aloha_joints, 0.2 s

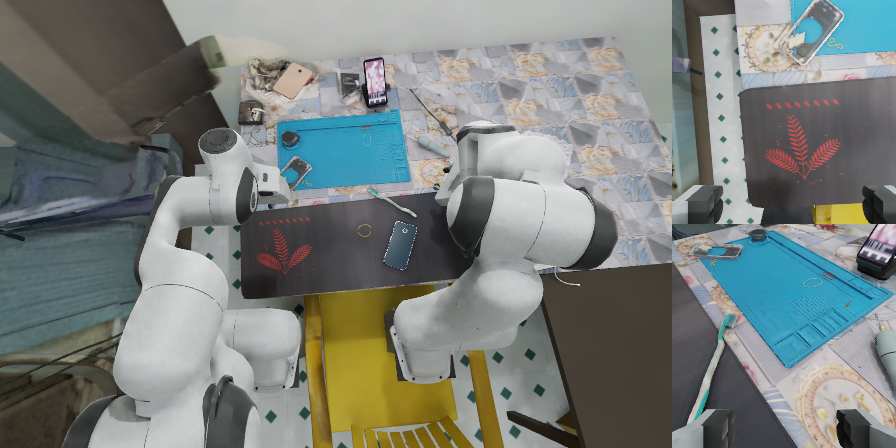R joints -3 8 -17 -145 71 140 -91, 446 -333 125, 35 48 -80, 82 -58 0, 57. L joints -1 -37 -1 -159 0 120 45, 323 222 288, -5 1 -100, -3 -100 -1, 78. Camera -25 14 1106, 33 0 -95, -6 -100 -2
[-0.017, -0.651, -0.014, -2.781, 0.002, 2.088, 0.783, 1.00, -0.058, 0.146, -0.288, -2.525, 1.234, 2.448, -1.588, 0.73]

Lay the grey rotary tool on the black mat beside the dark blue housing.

[-0.017, -0.651, -0.014, -2.781, 0.002, 2.088, 0.783, 1.00, -0.022, 0.290, -0.270, -2.349, 1.144, 2.479, -1.430, 0.74]
